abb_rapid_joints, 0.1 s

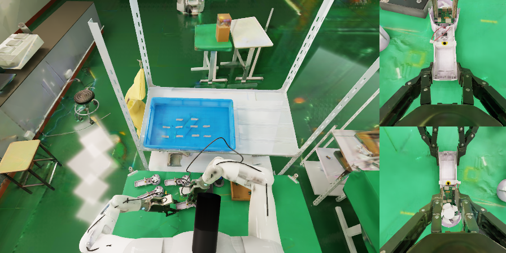R joints 110 -76 -86 80 -91 -73 54, 343 34 87, -7 31 -95, 98 20 0, 22. L joints -56 38 40 -72 70 63 1, 328 104 24, 16 -73 -67, -98 -21 0, 40. Camera -78 49 1335, 63 -1 -78, -1 -100 1
T_ROB_R: MoveAbsJ [109.9,-76.5,-85.6,80.4,-90.7,-73.4,53.6], vmax, fine, tool0;
T_ROB_R: g_MoveTo 21.6;
T_ROB_L: MoveAbsJ [-55.6,37.8,39.6,-72.3,70.5,62.5,1.5], vmax, fine, tool0;
T_ROB_L: g_MoveTo 40.4;

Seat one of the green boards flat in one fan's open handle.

T_ROB_R: MoveAbsJ [108.5,-77.2,-86.3,79.6,-91.9,-72.3,53.3], vmax, fine, tool0;
T_ROB_R: g_MoveTo 11.1;
T_ROB_L: g_MoveTo 0.0;
